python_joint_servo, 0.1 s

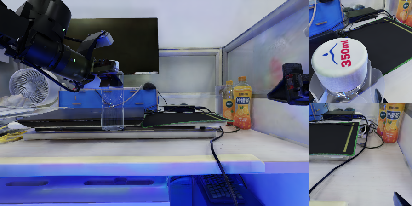R joints 6 2 0 -9 3 2, 242 -282 143, 97 7 -23, 7 -100 -3, 88. L joints -32 80 32 31 0 2, 359 91 175, 81 -50 -31, -53 -85 -1, 51. Camera -35 -22 143, 100 1 -4, 1 -100 -1
right.servo_j([0.110, 0.042, 0.008, -0.164, 0.046, 0.044])
right.gripper.move(0.088)
left.servo_j([-0.560, 1.402, 0.566, 0.536, 0.006, 0.037])
left.gripper.move(0.051)

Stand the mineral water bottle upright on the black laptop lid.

left.servo_j([-0.539, 1.318, 0.757, 0.287, 0.005, 0.030])
left.gripper.move(0.011)
